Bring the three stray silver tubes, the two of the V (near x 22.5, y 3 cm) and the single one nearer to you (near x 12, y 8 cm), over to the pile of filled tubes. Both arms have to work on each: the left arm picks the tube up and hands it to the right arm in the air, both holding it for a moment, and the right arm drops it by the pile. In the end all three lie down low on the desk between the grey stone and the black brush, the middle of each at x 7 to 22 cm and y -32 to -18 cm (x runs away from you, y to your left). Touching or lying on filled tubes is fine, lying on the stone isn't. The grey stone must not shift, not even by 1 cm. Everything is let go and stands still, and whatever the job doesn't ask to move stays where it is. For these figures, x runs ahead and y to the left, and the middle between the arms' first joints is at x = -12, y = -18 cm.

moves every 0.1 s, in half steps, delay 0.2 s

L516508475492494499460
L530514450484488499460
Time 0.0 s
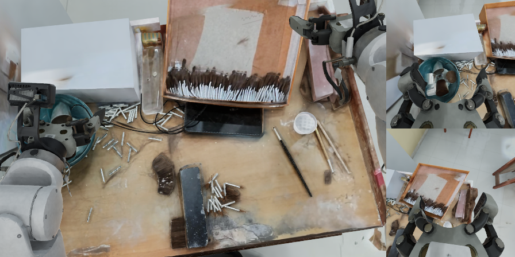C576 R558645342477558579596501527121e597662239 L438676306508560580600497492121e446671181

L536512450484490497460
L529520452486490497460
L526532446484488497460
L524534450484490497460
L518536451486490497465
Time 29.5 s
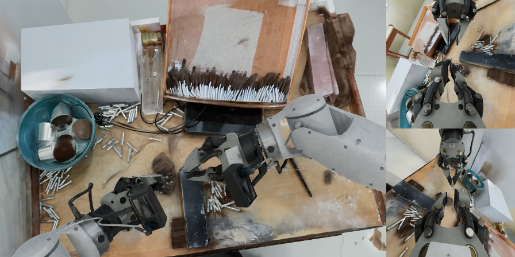C576 R496678273408522466460453578016e615643248 L486683274565547559538547421001e398638169

R492500497e493492512 L504500496
R496500498e495492510
hold
hold
hold
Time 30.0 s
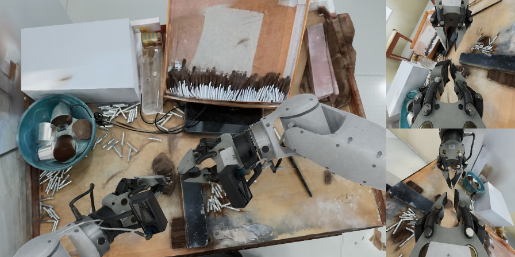C576 R494678272409521465459452578016e613643250 L486683273567546559537549421001e398638169

hold
R488502497
R482504495
R481504491
R483504491
R485506491
R488504493
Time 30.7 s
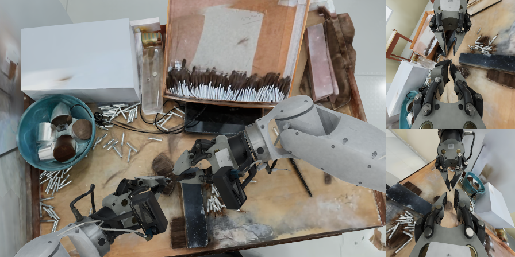C576 R491679271409522465459452577016e611643250 L487683273567546559537549421001e398638169

R488504493
R484504493
R488502495
R494502496498498502484
R498500498498498500484
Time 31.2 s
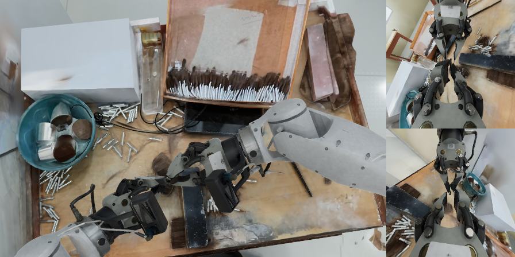C576 R489680270409521465459452577016e610644251 L487683273567546559537549421001e398638169

R498502498500498500493
hold
hold
hold
hold
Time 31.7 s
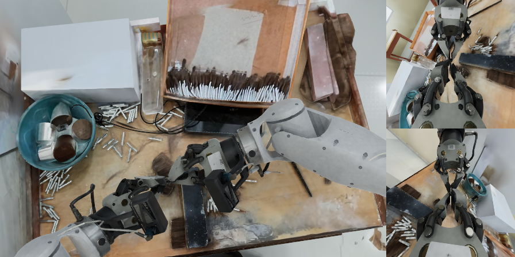C576 R489680270409521464459452578002e609644251 L487683273567545559537549421001e398638169

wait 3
L500500500500502500516
L498498500500502500516
R526494508500506496499 L476504504490486499509
R555492516499512492499 L453512509480472501500
R573492515497514490499 L446518502474470502500
R576498509497514490499 L444518498474470502500
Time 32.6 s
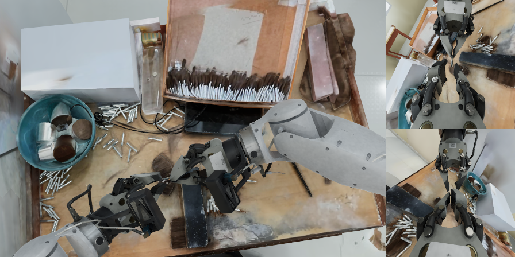C576 R491679271409523466460453578002e612643250 L484684274564548560542544421015e397637168

R574504501497514490499 L444518492474470500500
R574508497497514490499 L445520488474470500500
R573512491497514490499 L445522484474470502500
R573516489497514490499 L445524482474470502500
R569522485497514490499 L447524478474470502500
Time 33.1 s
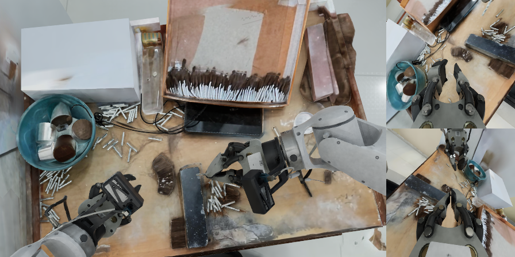C576 R510680272408531478466458584002e627636240 L468690271545565561565524428014e397633163

R567526483497514488499 L448524474474468502500
R564532478495516488499 L450524472476468500500
R562538476495516488499 L452526471474470500500
R556546474495516488499 L454526467474470500500
R550550473495516486499 L456522469476468500500e517512481
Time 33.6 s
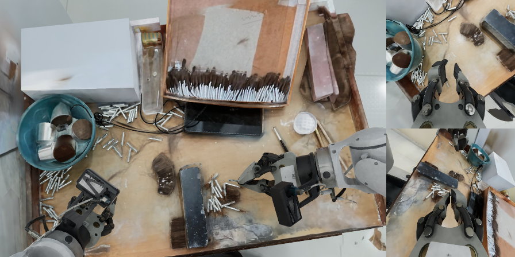C576 R526687269409540490474462589002e637629230 L454698264528579554582509444014e399632159

R538558477493518485499 L460522465474468500500e519516483
R525562482493518485499 L462522465474468500500
R513542485495510492499 L466520466474470500500
R503520488 L470516468474470500500
R500506496500500500515 L481508485486482501500
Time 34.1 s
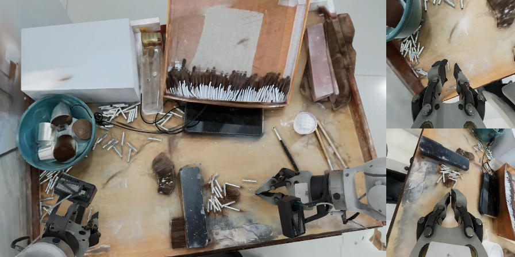C576 R534700265413550501482467593002e641626224 L444704253514591539595499468014e402635156

R500502496500500500515 L494502498
R510484499498500500512
R518472499
R522468504
R518472503
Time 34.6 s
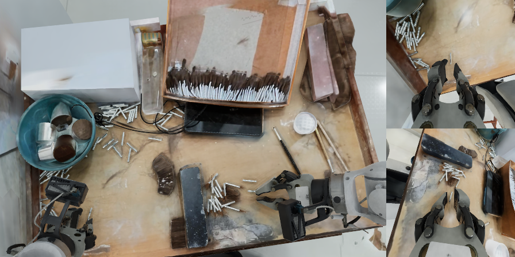C576 R535698265414550501482468593016e641625223 L442705251511593535597498475014e402636157

R514478501
R512480501
R510482501
R508484503
R508484501
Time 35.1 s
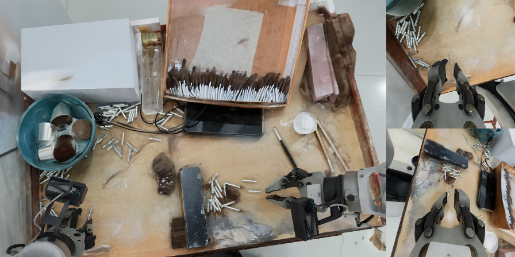C576 R539694265414550501482468593016e643621221 L441705251511593535597498476014e402636157

R508484501
R506488500
R502492500
R500494500
R500496500
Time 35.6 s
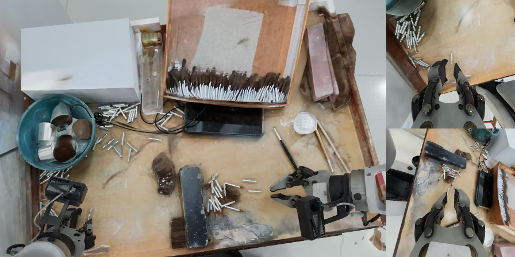C576 R540692265414550501482468593016e644618220 L441705251511593535597498476014e402637157

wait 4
L502508506498500500500
L503514510496500498500
L503510510
L504508506496500500500
L504512506
L503512510496500498500
